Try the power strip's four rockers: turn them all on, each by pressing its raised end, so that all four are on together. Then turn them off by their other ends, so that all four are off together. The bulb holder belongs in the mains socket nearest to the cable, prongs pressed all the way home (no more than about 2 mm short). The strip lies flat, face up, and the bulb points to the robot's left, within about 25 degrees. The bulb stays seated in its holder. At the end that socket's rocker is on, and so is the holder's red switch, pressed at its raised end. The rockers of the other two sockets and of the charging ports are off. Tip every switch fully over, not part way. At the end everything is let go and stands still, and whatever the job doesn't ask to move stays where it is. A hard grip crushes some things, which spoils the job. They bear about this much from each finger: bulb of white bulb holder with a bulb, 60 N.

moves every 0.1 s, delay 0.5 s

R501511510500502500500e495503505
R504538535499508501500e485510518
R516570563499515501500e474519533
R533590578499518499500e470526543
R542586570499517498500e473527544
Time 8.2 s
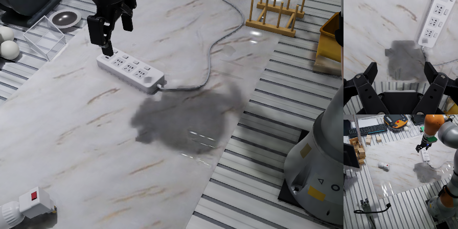C548 R468634420502600500460500408088e552509384

R537561546500513497500e483521532
R521529519500506498500e493510515
R505508504
hold
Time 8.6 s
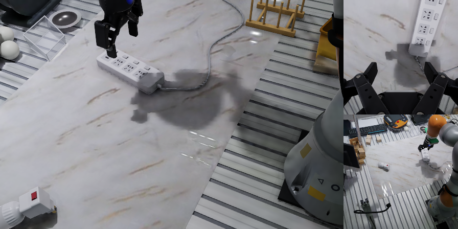C548 R469651437498600500449499414088e547513391

hold
hold
R501504501500500500460
R501506501500500500460
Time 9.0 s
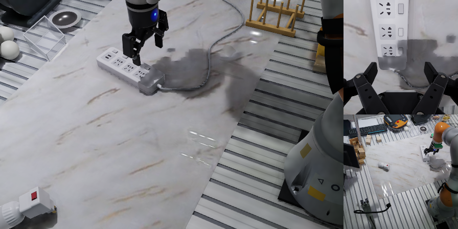C548 R480671453500600500437500422088e541520401

R502508500499500500460
R501507499499500500460
R501507499500500500460
R500506499500500500460
R500505498500500499466
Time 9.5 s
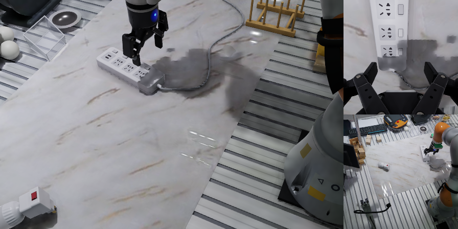C548 R480672453500600500437500422080e541520402

R500504499500500499480
R499504499500500500493
R500504500
R500503500
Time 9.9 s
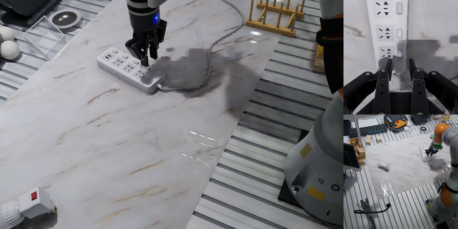C548 R480674454499600500437500422027e540521403

R501503500
R500503500
R500503500
R500503500
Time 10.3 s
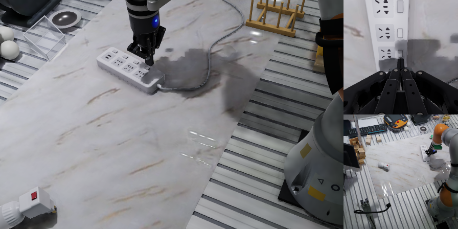C548 R480676453500600500437500422000e539522403

R500503500
R500503500
R501503499
R501503499
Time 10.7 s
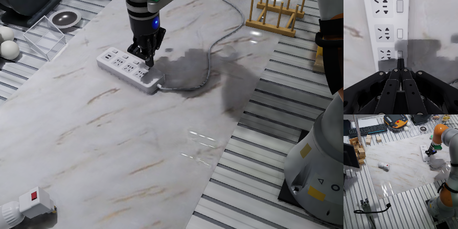C548 R480677453500600500437500422000e539522404

R501503499
R500503500
R500502500
hold
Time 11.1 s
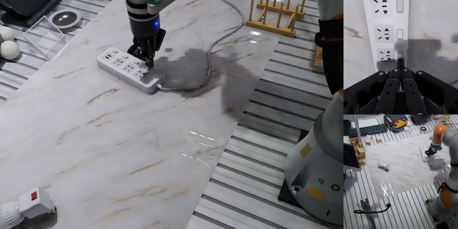C548 R480678453500600500437500422000e538522404

hold
hold
R500501500
R500502501
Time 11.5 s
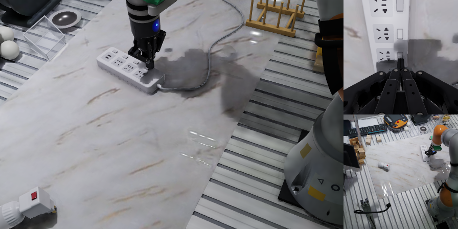C548 R480679453500600500437500422000e538523404

R500502501
R500502500
R499502500
R500502500
R500503500
R500503500
R500503500
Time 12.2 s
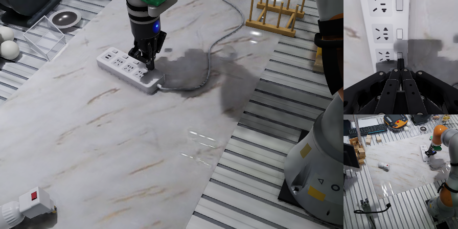C548 R480680453500600500437500422000e538523405

R500503500
R500504500
R500504500
R500504500
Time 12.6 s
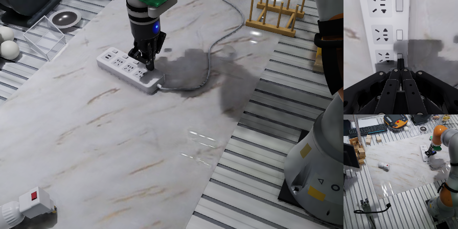C548 R480680453500600500437500422000e538523405

R500504500
R500504500
R500504500
R500504500
R500504500
R500504500
R500504500
R500504500
R500504500
R500504500
R500504500
R500504500
R500498500
R500492500
R500490499
R494494504
R490499508
R488502509
R488503508
R488503508
R488503508
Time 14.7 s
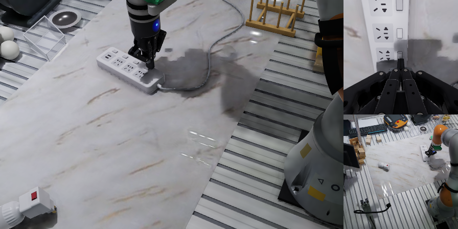C548 R480678454500600500437500422000e538523405

R488503508
R493503504
R498504500
R500503499
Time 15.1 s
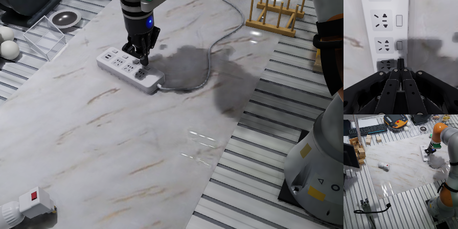C548 R476679457500600500437500422000e536525407

R499503499
R499503499
R500503499
R500502499
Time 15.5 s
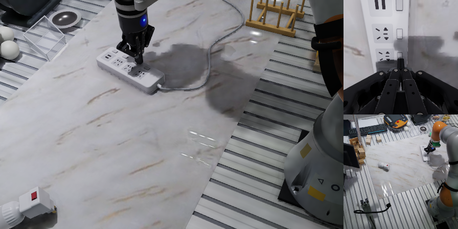C548 R472680460500600500437500422000e533528408

R499503499
R500503499
R500504499
R500498499
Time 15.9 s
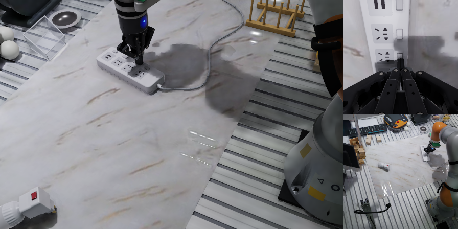C548 R472680460500600500437500422000e533528409

R500492499
R500490499
R494493504
R489498508
R488502509
R488503508
R488503508
R488503508
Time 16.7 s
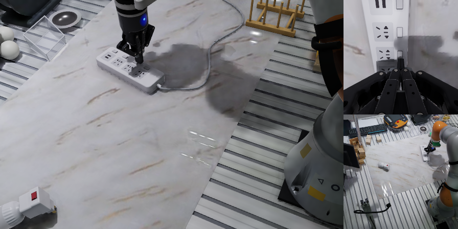C548 R472678460500600500437500422000e533528408

R489503508
R493503505
R497503502
R499503499
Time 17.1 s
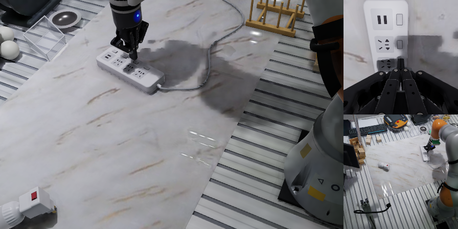C548 R468678464500600500437500422000e531531410

R499503499
R499503499
R500502500
R500502500
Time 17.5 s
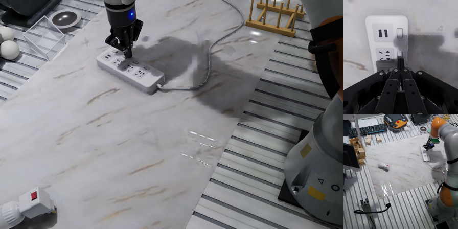C548 R464679466500600500437500422000e529534412

R500502500
R500503499
R500503499
R500504499
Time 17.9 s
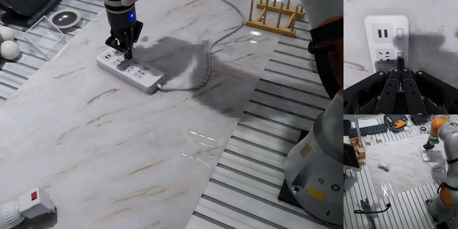C548 R464680466500600500437500422000e528535413

R500498499
R500491499
R500489499
R494493505
R490498508
R489502508
R490503507
R491503507
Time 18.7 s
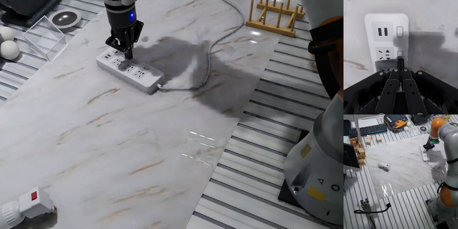C548 R464679466500600499437500422000e528535413

R491503506
R492503505
R493502505
R494501504
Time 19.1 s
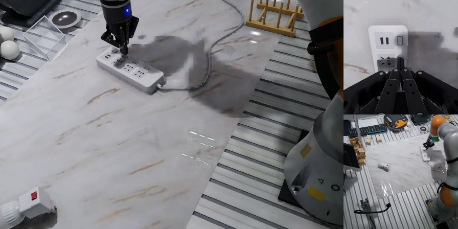C548 R461678469500600500437500422000e527536414

R495501503
R497503502
R498504500
R500503499
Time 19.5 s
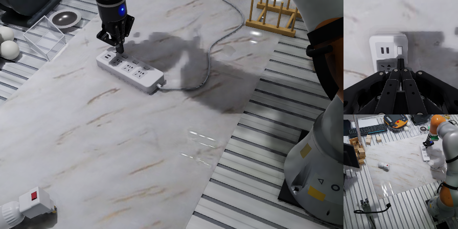C548 R458679472500600500437500422000e525540415

R499502500
R499502500
R500503499
R500503499
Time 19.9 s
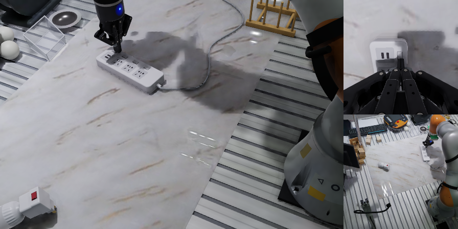C548 R456680473500600500437500422000e524542416

R500503499
R500503499
R500503499
R500497499
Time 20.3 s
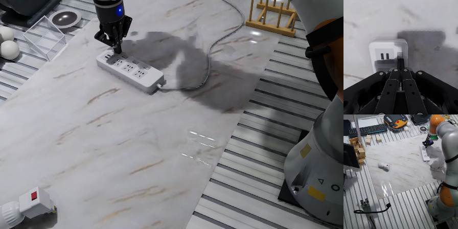C548 R456680473500600500437500422000e523542417

R500491499
R500489499
R498492501
R499497500
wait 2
R498499501
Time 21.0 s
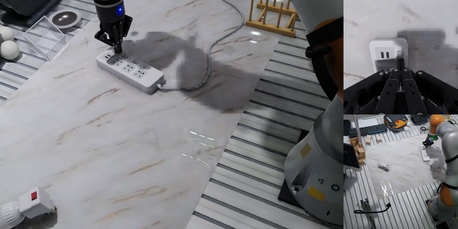C548 R456679473500600499437500422000e524542416

R496499502
R495500503
R496502503
R496502503
R497501502
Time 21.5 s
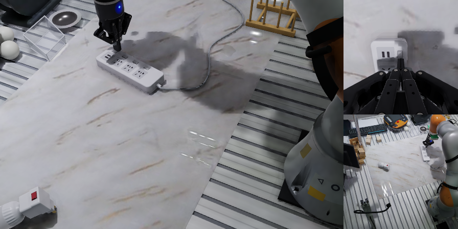C548 R456678473500600500437500422000e524541416

R497501502
R497501502
R498501501
R498501501
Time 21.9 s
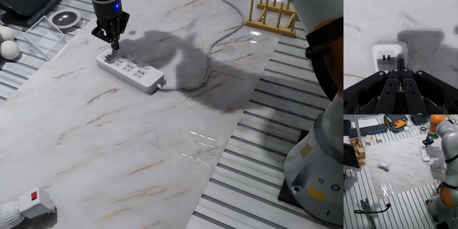C548 R454678474500600500437500422000e523543417

R498501501
R498501501
R498500501
R498500501
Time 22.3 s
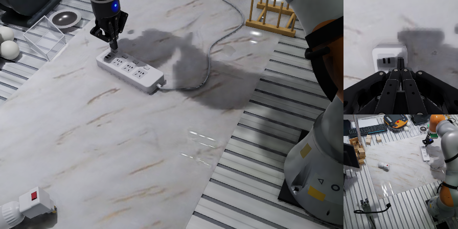C548 R453678475500600500437500422000e522544417

R498501501
R498501501
R498501501
R498501502
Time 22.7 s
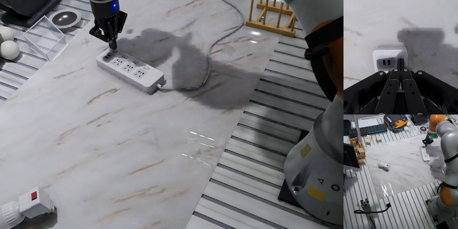C548 R452678476500600500437500422000e522545418

R498501501
hold
hold
hold
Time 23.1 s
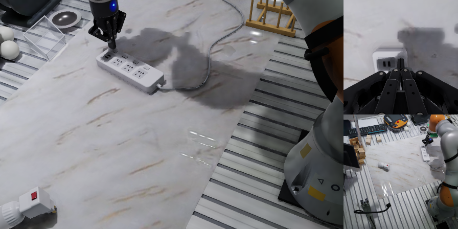C548 R452678477500600500437500422000e521546418

hold
R500501500
R500502500
R500503501
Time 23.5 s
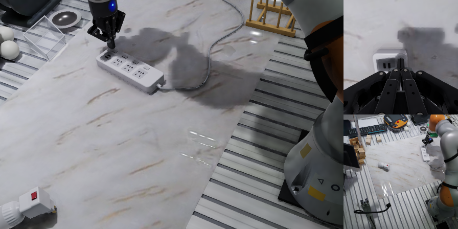C548 R451679477500600500437500422000e521546418

R500504501
R500504501
R500503500
R500503500
R501503500
R501503500
R501503500
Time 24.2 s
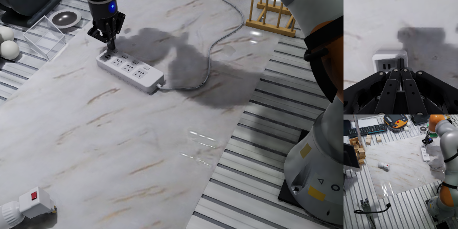C548 R451680477500600500437500422000e521547419

R501503500
R501503500
R501497500
R501492500
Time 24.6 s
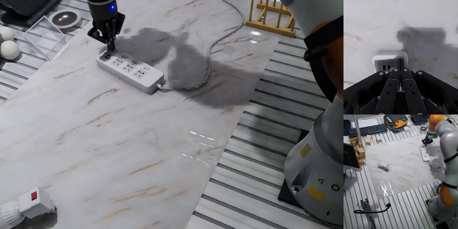C548 R451680477500600500437500422000e520547419

R501493500
R499495501
R500498501
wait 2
R505499497
R509500493
